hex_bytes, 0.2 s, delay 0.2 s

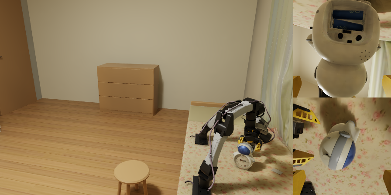R 670 652 1229, 15 99 9, -41 14 -90, 94. L 718 781 1321, -63 36 -69, 76 9 -64, 93. Camera 900, 0 30 95, 100 0 0

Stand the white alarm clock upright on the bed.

8088038187EA7FE80300080880B7DF80180580B000
